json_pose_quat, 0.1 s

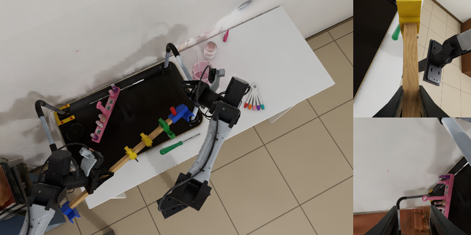R 326 -411 318, 85 46 -25, -13 -27 -95, 36. L 194 -53 211, -14 -77 -62, -84 -24 48, 16. Camera 15 -224 1249, 23 -12 -97, -45 -89 0
{"right": {"position": [0.326, -0.411, 0.318], "rotation": [0.496, -0.711, 0.345, -0.359], "gripper": 0.036}, "left": {"position": [0.194, -0.053, 0.211], "rotation": [0.408, 0.770, -0.465, 0.157], "gripper": 0.016}}

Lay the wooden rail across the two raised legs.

{"right": {"position": [0.316, -0.396, 0.333], "rotation": [0.443, -0.720, 0.372, -0.383]}, "left": {"position": [0.195, -0.055, 0.217], "rotation": [0.417, 0.762, -0.469, 0.160], "gripper": 0.000}}
